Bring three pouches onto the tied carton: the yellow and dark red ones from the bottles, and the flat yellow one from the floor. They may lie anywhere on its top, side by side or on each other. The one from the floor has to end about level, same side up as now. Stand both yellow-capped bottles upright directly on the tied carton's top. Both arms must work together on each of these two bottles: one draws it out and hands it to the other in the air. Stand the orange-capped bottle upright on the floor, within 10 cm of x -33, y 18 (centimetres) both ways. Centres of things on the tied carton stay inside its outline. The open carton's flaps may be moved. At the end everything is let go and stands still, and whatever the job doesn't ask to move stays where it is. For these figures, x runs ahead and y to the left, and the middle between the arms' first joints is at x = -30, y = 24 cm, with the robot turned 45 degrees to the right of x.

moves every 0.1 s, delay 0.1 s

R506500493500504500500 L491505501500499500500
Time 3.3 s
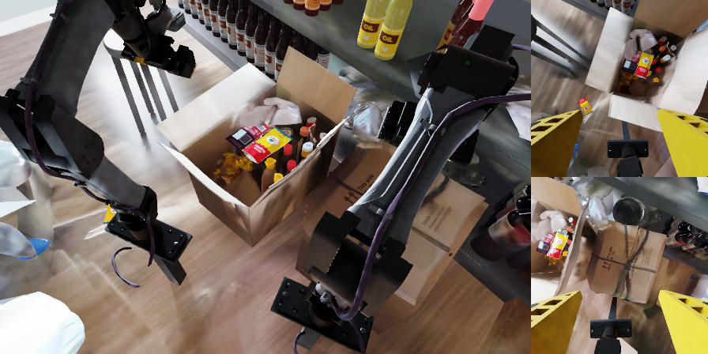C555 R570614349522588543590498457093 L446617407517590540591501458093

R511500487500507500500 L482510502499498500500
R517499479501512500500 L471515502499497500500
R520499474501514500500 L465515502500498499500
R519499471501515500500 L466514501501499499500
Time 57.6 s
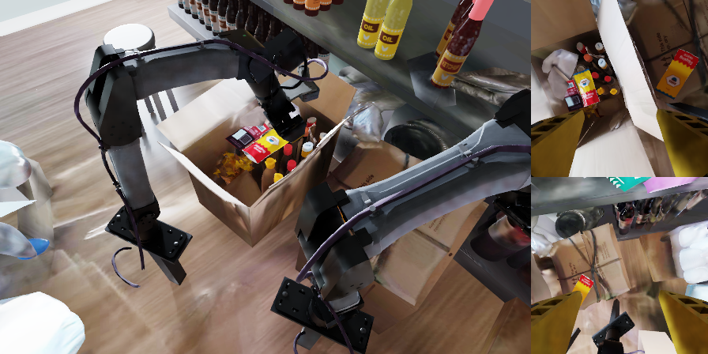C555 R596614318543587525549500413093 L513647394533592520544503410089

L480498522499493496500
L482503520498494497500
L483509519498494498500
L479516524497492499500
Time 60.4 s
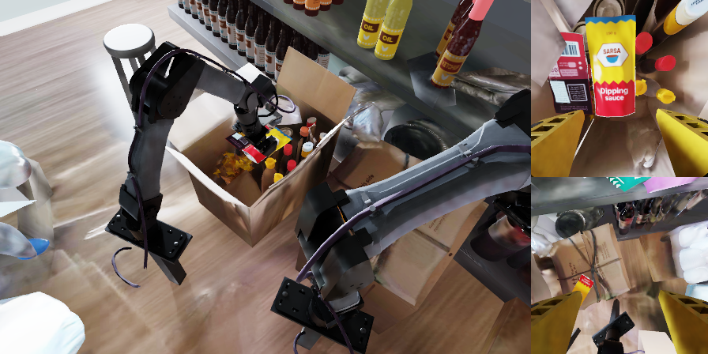C555 R596614318543587525549500413093 L494699420515598516568501426089

L493515497498497501500
L493514497498497501500
L493511497498497501500
L493509497498497501500
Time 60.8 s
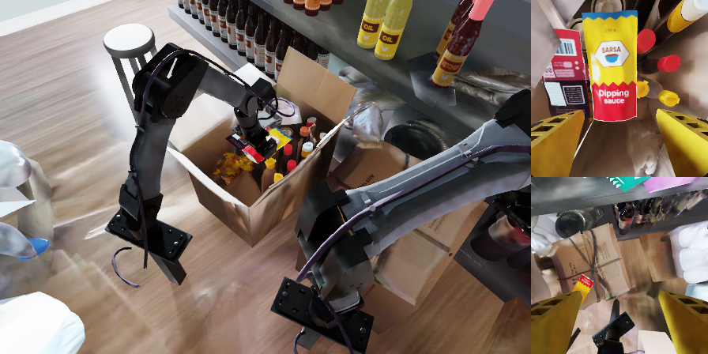C555 R596614318543587525549500413093 L494701420515598516568501426089

L493507497498497501500
L492507496498497501500
L492507496497497501500
L492507496497497501500
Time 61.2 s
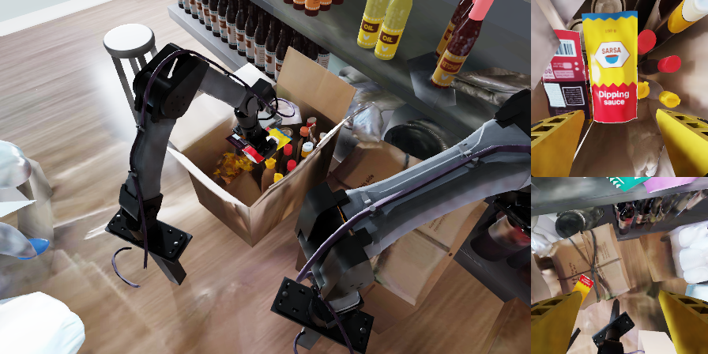C555 R596614318543587525549500413093 L494702421515597516568502426089

L492507496497497501500
L492506496497497501500
L492506496497497501500
L492506496497497501500
L492506496497497501500
L492506496497497501500
L493506496497497501500
L494505496498497501500
L497503497
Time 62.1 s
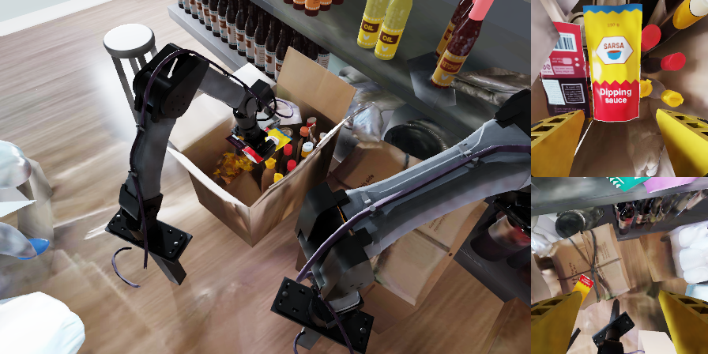C555 R596614318543587525549500413093 L493703420515598515569501428089

L498501497
hold
hold
hold
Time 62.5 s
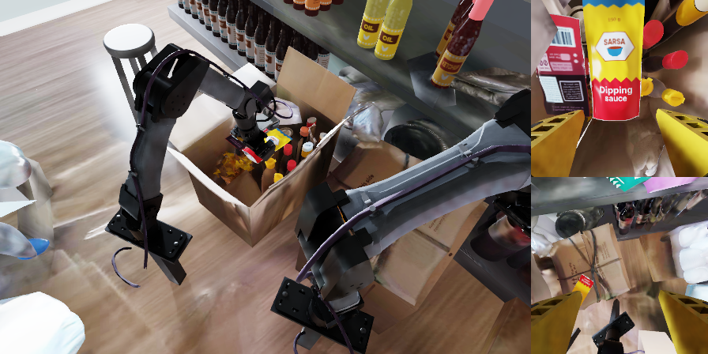C555 R596614318543587525549500413093 L492704420514598515570501429089

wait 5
L500504502
L499509503
L499514503
L499518502
L499514502
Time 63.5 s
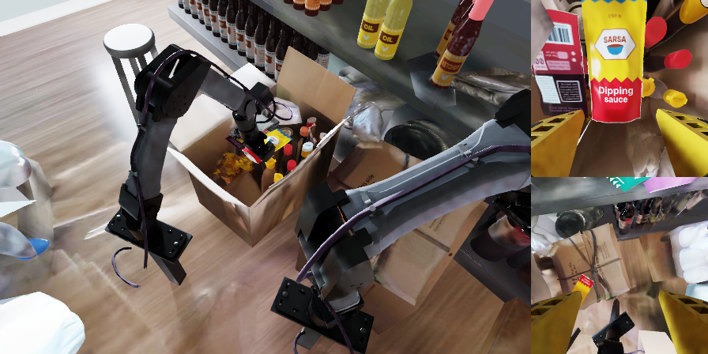C555 R596614318543587525549500413093 L492706420514598515570501429089

L500512503
L501510504
L500512503
L499510502
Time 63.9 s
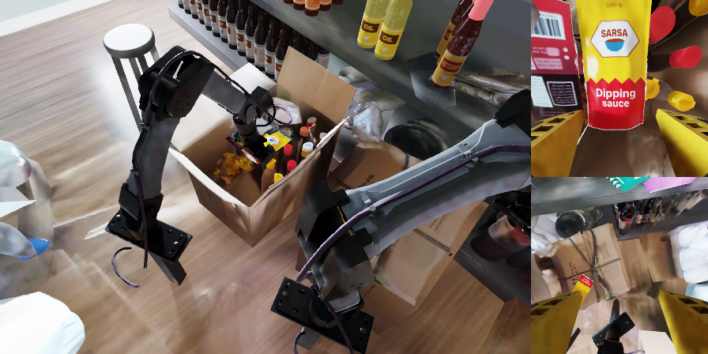C555 R596614318543587525549500413093 L492709420514598514570501429089

L499510502
L500510503
L500512503
L499511502
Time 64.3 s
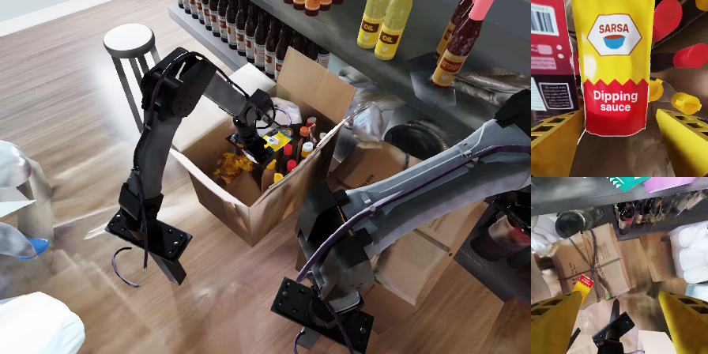C555 R596614318543587525549500413093 L492711420514598515570501429089

L499507501
L499505502
L499504502
L499504502
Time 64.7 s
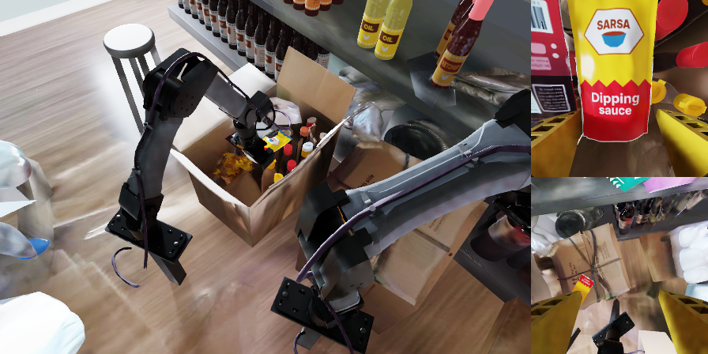C555 R596614318543587525549500413093 L492712420514598515570501429089

L499504501
L499504501
L499504501
L499503501
L498504501
L499503501
L498503501
L499503501
L499503501
L499503501
L499503501
L499503500
L499503501
hold
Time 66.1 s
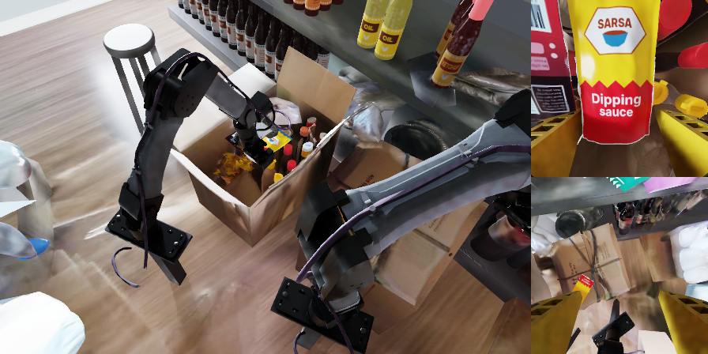C555 R596614318543587525549500413093 L492713420514598515570501429089

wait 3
L500500500500501500495
L500500500500501500495
L500500500500501500490
L501500500500501500490
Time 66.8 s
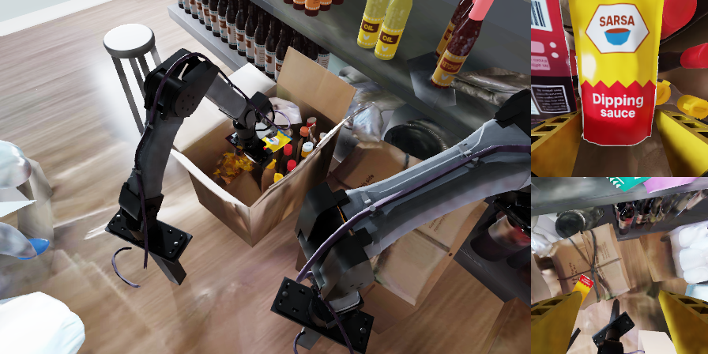C555 R596614318543587525549500413093 L491713420514598515571501429083

L501499499500501500490
L502499499500501500490
L502499499500501500490
L502499499500501500490
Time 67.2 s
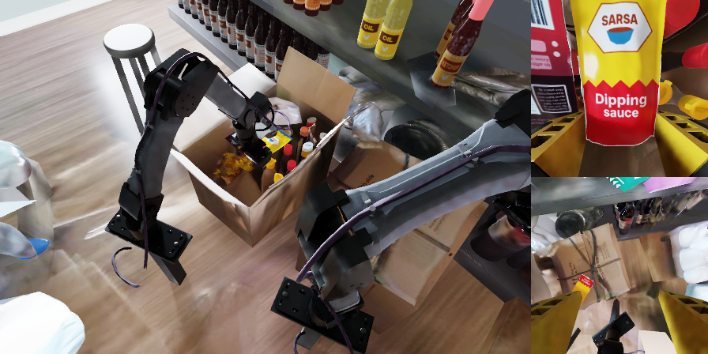C555 R596614318543587525549500413093 L491714420514598515571501429072

L502499499500501500490
L502499499500501500490
L502499499500501500490
L502499499500501500495
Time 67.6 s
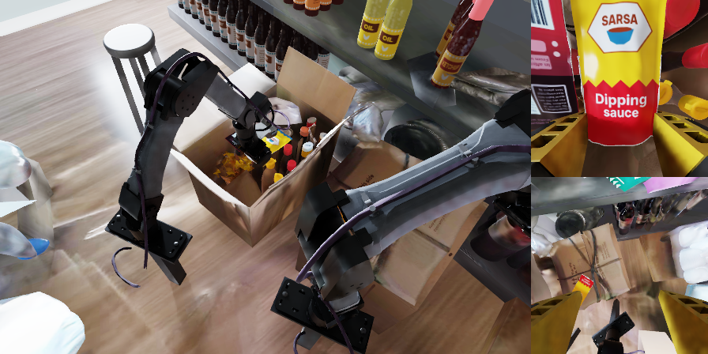C555 R596614318543587525549500413093 L491714420514598515571501429068

L502499499500501500495
L501488499500501500495
L501477500500501500505
L501463500
L501448501
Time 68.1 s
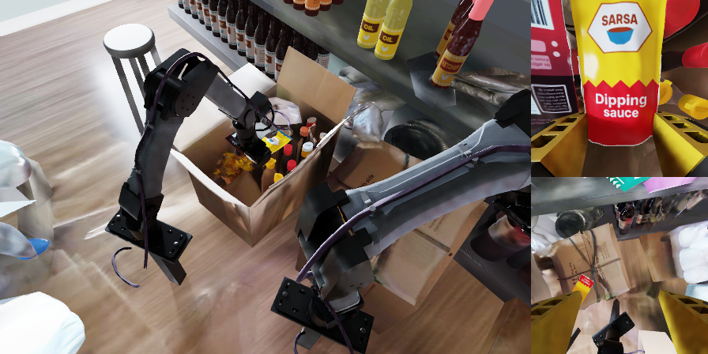C555 R596614318543587525549500413093 L491713420513598514571501429068

L503435502
L507428506504500496500
L509422504506501494500
L508421499506502494500
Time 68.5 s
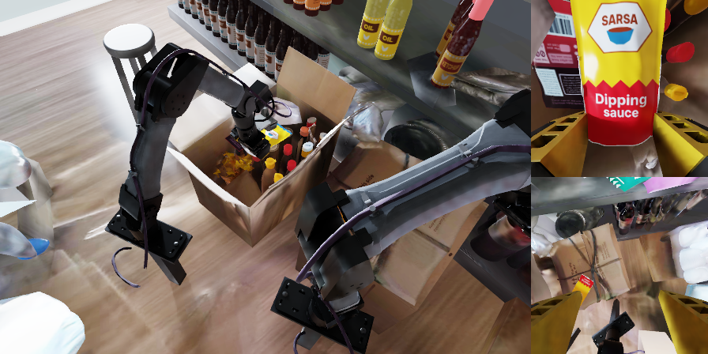C555 R596614318543587525549500413093 L490701419512599512570501429068

L508417491506503493500
L510413487507505492500
L511410484508505491500
L510430489507504492500
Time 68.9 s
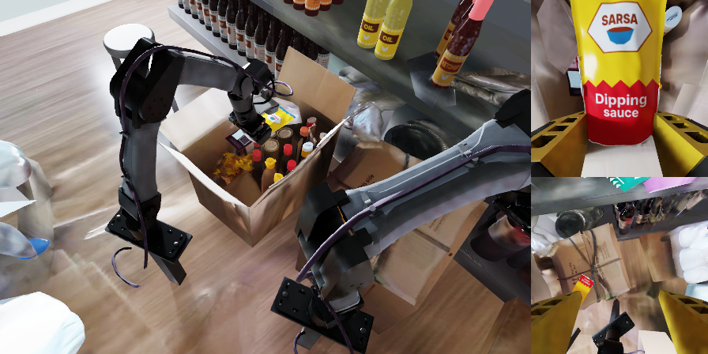C555 R596614318543587525549500413093 L491682417515597516568501427068

L509431488506504492500
L508429485506505492500
L509418482507505490500
L509429486507504490500
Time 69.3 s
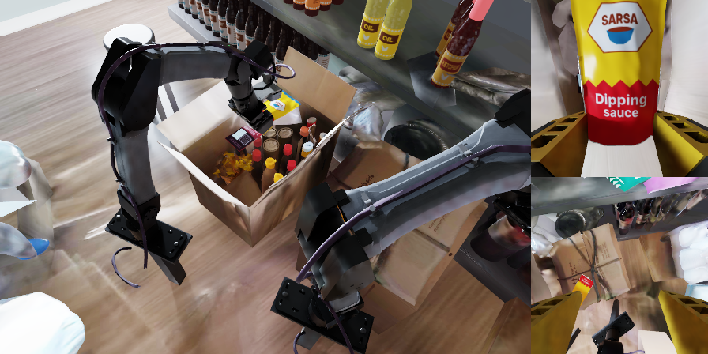C555 R596614318543587525549500413093 L493666414519596519565502424068

L507447491506503491500
L504469494503502494500
L503481494501501495500
L505480496502501494500
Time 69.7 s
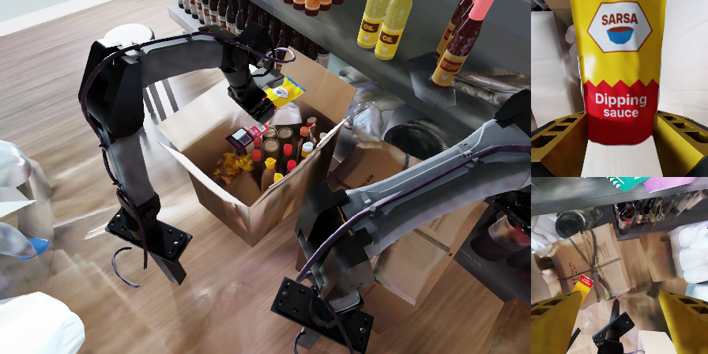C555 R596614318543587525549500413093 L494656412523595522564503423068

L506479498503501494500
L507479498503501493500
L507479498503501493500
L507479499503501493500
L507479499503501493500
L507479498503501493500
L507479499503501493500
L507479499503501493500
L507479499503501493500
L507479498503501493500
L507479498503501493500
L506479499503501494500
L506479499503501494500
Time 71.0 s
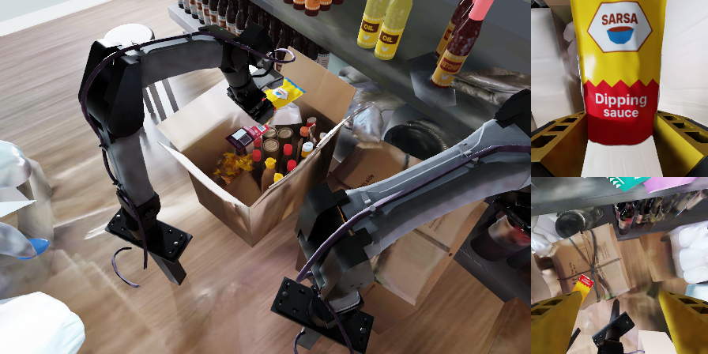C555 R596614318543587525549500413093 L494656412522595522563503423068

L506479499503501494500
L506479499503501494500
L507479500503501494500
L507479500503501494500
L507479500503501493500
L506481499503501494500
L506481499503501494500
L506481499503501494500
L518478493504504493500
L531475488504507492500
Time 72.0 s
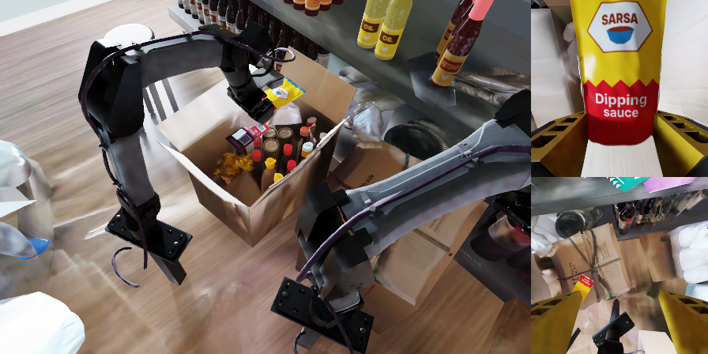C555 R596614318543587525549500413093 L494655411523595521563502423068

L542473483504510491500
L547472482504511491500
L546478482502510492500
L535486487501507494500
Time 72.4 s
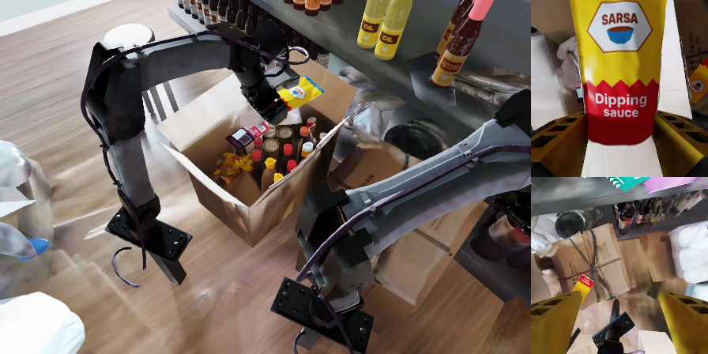C555 R596614318543587525549500413093 L505650406530593522554503416068

L535489486500507495500
L537487485500507494500
L544483484501508493500
L537485485500507493500
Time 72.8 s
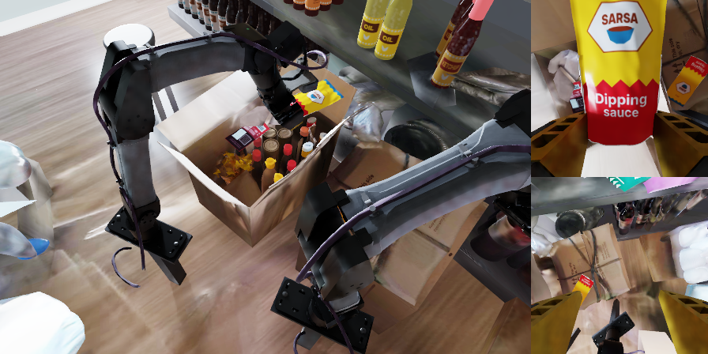C555 R596614318543587525549500413093 L516648401534592520546503411068

L537486485500507494500
L538487484499508494500
L544486483500509494500
L536488484500508494500
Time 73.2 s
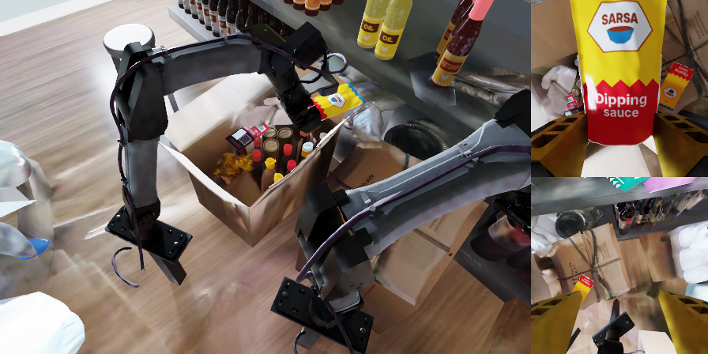C555 R596614318543587525549500413093 L527646396538591518538503407068

L536493482499509495500
L537496482499510496500
L545498482500511497500
L537499484500510497500
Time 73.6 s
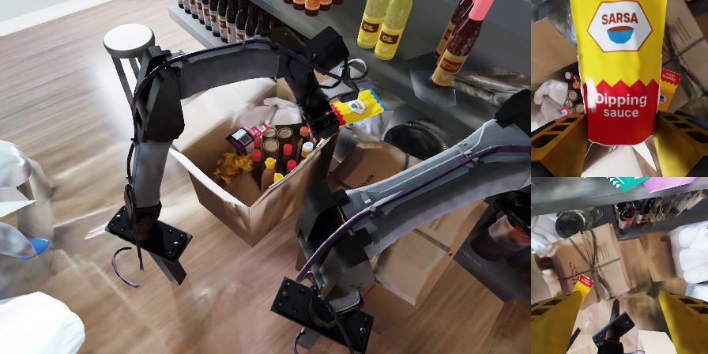C555 R596614318543587525549500413093 L538646391541590515529502404068

L533506483499510499500
L530512484498510500500
L536517484499511501500
L529514487499510500500
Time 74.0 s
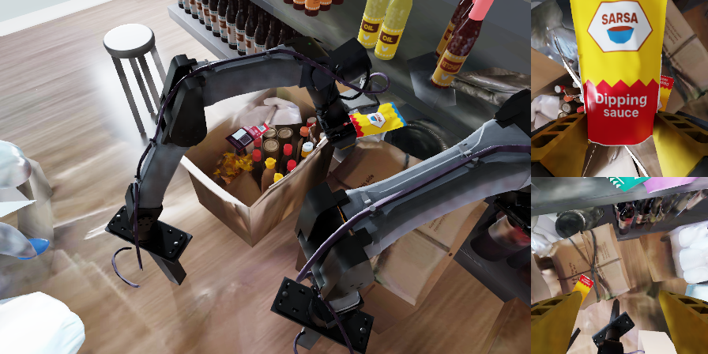C555 R596614318543587525549500413093 L548650387540591511520503402068

L525519485498510502500
L522522486498510503500
L525527488498510504500
L520524489498508503500
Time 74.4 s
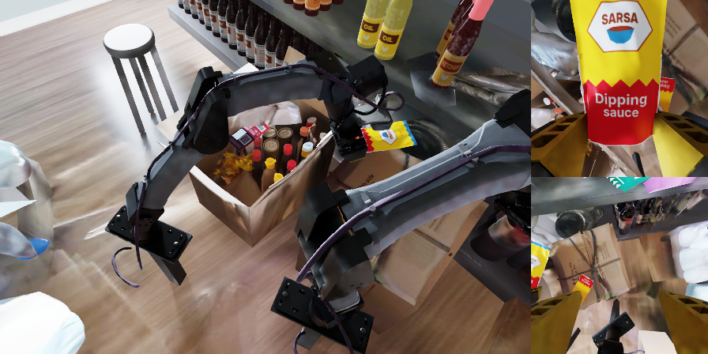C555 R596614318543587525549500413093 L556658384537593507510504401068

L516528488497507504500
L514530488497507504500
L518532489497507503500
L515527490498506502500
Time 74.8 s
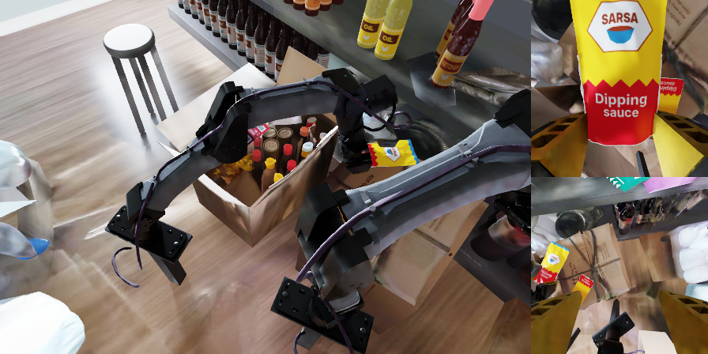C555 R596614318543587525549500413093 L560669382531595504504503400068

L510530490497505502500
L507529491497505501500
L509529493498504499500
L510532494498503499500
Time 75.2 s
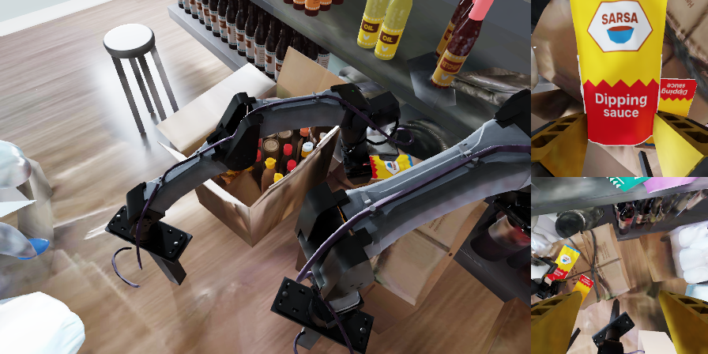C555 R596614318543587525549500413093 L562678380527596502499503400068

L510529494498503498500
L510524495498502497500
L509519496498502497500
L510515496498501496500
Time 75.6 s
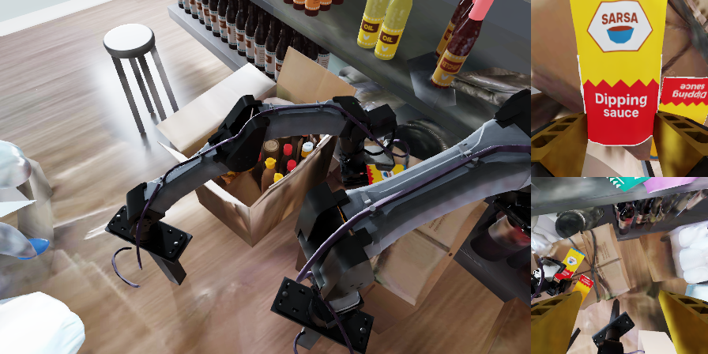C555 R596614318543587525549500413093 L562687379525597501498502400068

L510513496498501496500
L508515495498501497500
L508514495498501497500
L507515495498501497500
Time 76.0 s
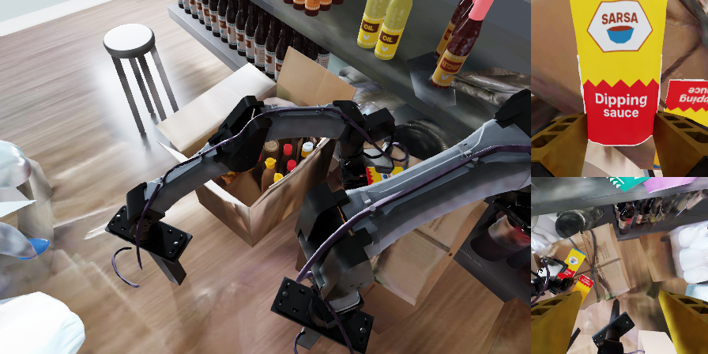C555 R596614318543587525549500413093 L563689380526597502497502400068

L507515495498501497500
L506512495498501498500
L507507495498501497500
L508505495498501497500
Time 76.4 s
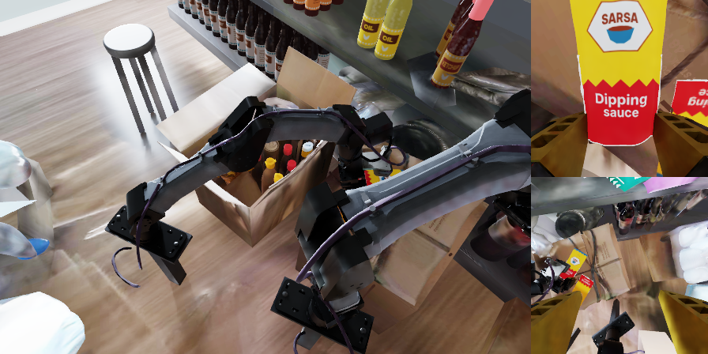C555 R596614318543587525549500413093 L563692380526597502497502400068

L507505495498501497500
L506505495498501498500
L506505495498501498500
L506505495498501498500
L506505495498501498500
L506505495498501498500
L506505495498501498500
L506505495498501498500
L506504495498501498500
L505504495498501498500
L505503495498501498500
L505503495
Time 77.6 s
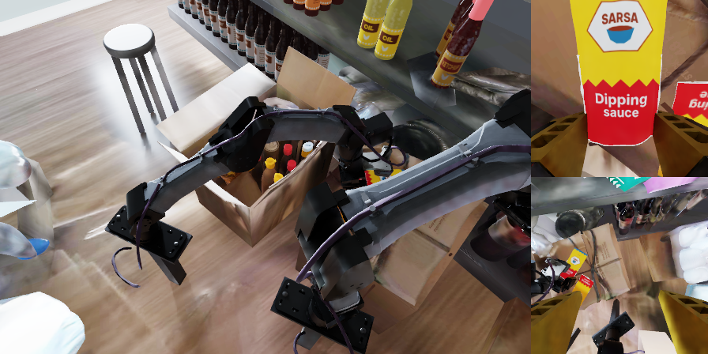C555 R596614318543587525549500413093 L563693380527596502497502400068

L505504495
L504504496
L504503496
L504503496
L504503496
L504503496
L504503496
L504503496
L503503496
L503503496
L503503497499501499526
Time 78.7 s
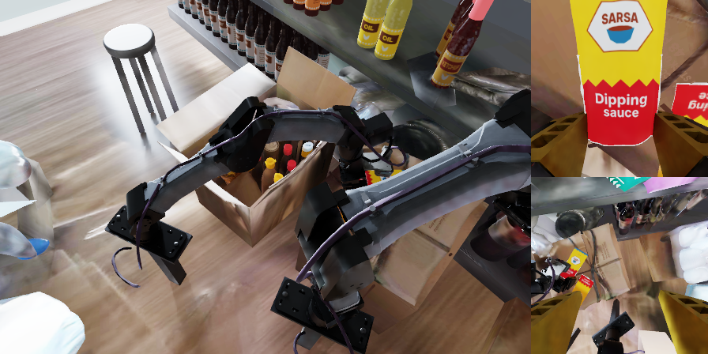C555 R596614318543587525549500413093 L564693379527596501497502400068

L503502497499501499526
L502504495499501500516
L497505494
L495505496499500503500
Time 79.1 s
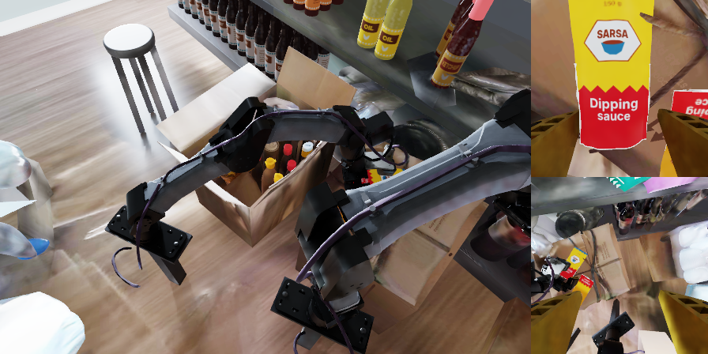C555 R596614318543587525549500413093 L566692380531595501497502400092

L494505497499500503500
L494489497499500503500
L494473497499500503500
L490450496
L483433495500499503500
L464431493502499503495
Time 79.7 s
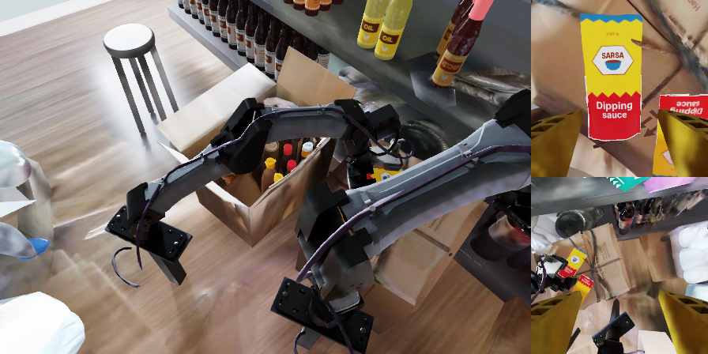C555 R596614318543587525549500413093 L569684379535594500495502400092

L448432492504498503495
L453442495504498503490
L457432498509498495490
L452435498512498492490
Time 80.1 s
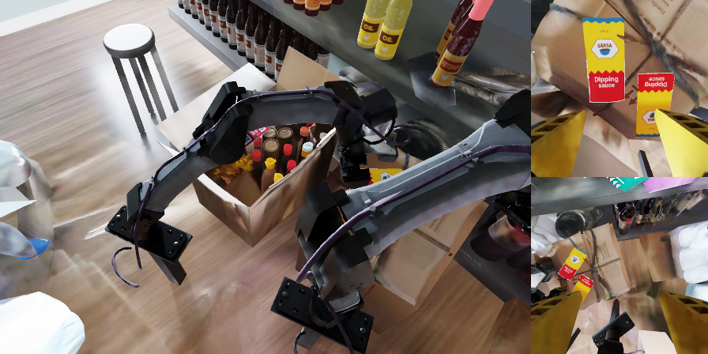C555 R596614318543587525549500413093 L559670375533594499495501400082

L435442499514497494490
L438433505518496490490
L460443512517496490490
L464457520518494492491
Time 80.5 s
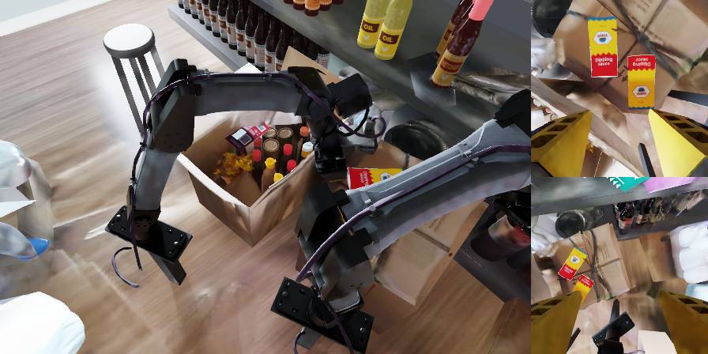C555 R596614318543587525549500413093 L543655370538592505494508400067

L463471525518493496495
L451479528519492500500
L459475526517493499500
L460472534519491498500
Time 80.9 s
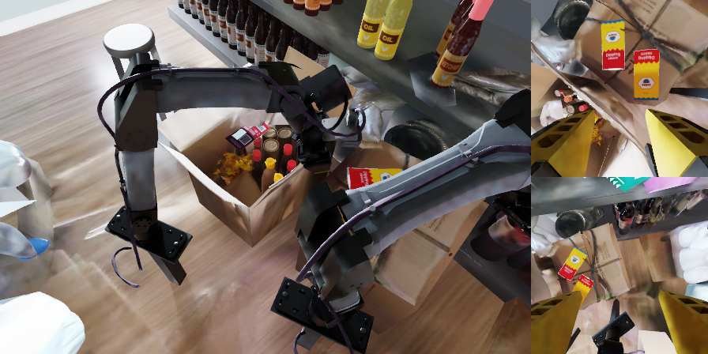C555 R596614318543587525549500413093 L534650372542590515496518402061

L459477541521490499500
L452484546522488501500
L460484539519489501500
L462484541520489501500
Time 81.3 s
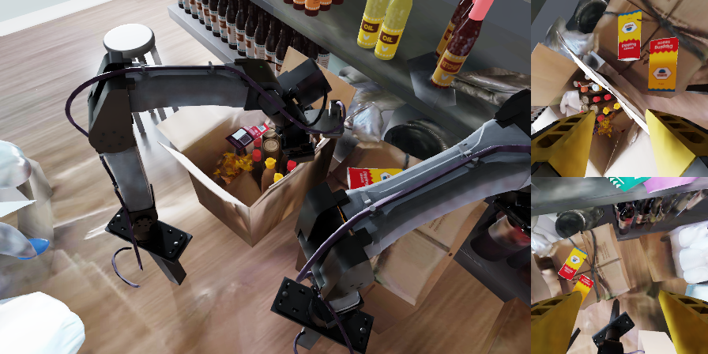C555 R596614318543587525549500413093 L525648379542586528500530405061

L462485543522489501500
L455489549523488502500
L463486540519489502500
L464483541520489501500
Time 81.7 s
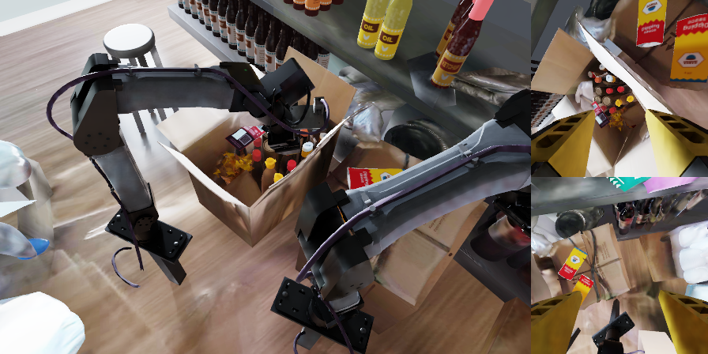C555 R596614318543587525549500413093 L517649388538583541505542410061

L463484542521489501500
L455488547523487503500
L462485539520488502500
L465486537520488503500
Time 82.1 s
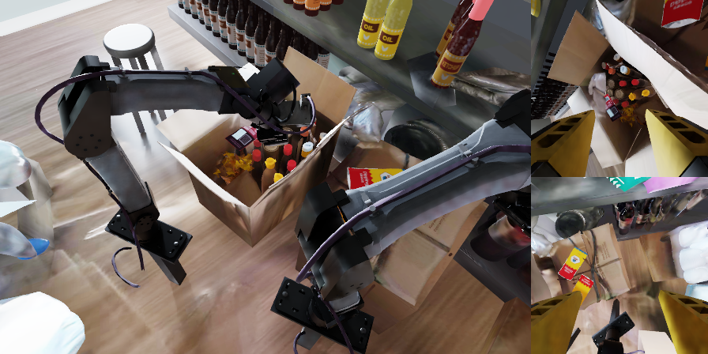C555 R596614318543587525549500413093 L510651398534578553509553416061

L463490538521488503500
L456495543522487505500
L461492536519488504500
L464493533519488504500
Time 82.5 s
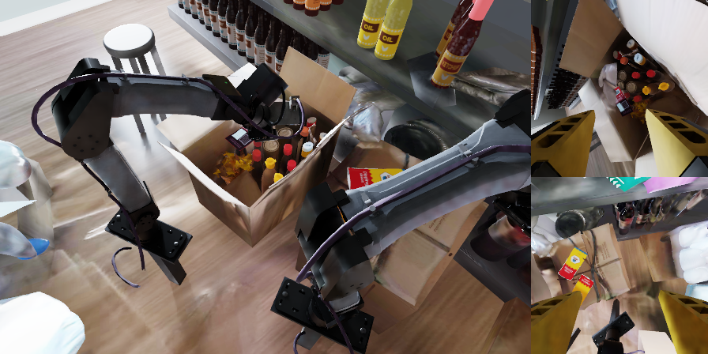C555 R596614318543587525549500413093 L502655407528572563510563423061

L466497532519488504500
L460506534519486507500
L465501530517487506500
L469507527515488507500
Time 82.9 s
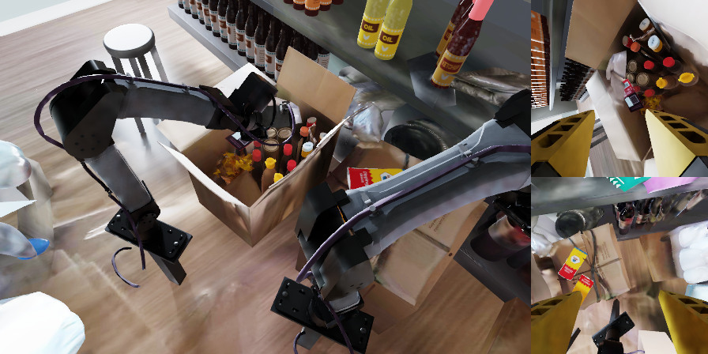C555 R596614318543587525549500413093 L496660413521566572511572431061

L470516525514488508500
L466526524513487511500
L468519520511487510500
L471516519511488509500
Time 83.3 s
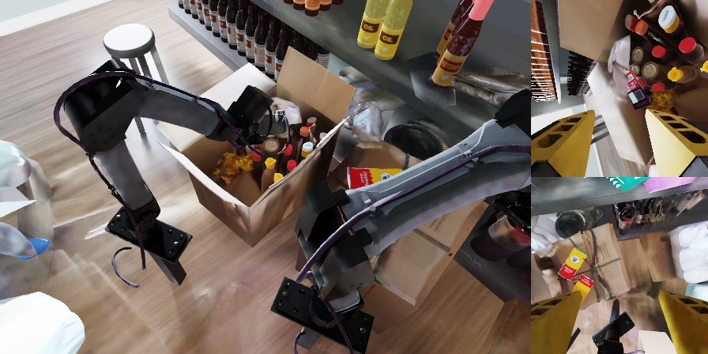C555 R596614318543587525549500413093 L491670418513562577508577437061

L472516520512488508500
L469525519511487510500
L469520516510487510500
L472518515510488508500
